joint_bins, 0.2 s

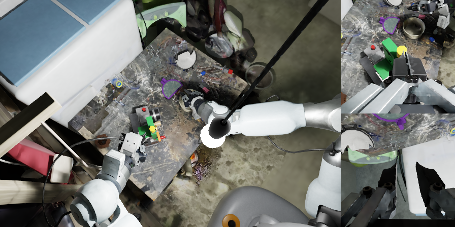R joints -94 -54 54 101 -15 -10 -47, 656 -365 207, 72 -36 -60, 52 85 11, 23. L joints 112 80 -80 -41 -97 27 70, 650 -82 378, 13 -73 -67, -98 -17 -1, 0. Camera 483 17 1099, 17 -28 -94, -85 -53 0

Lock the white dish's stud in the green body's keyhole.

120 126 122 117 125 128 135 64 128 128 128 128 128 128 128 0
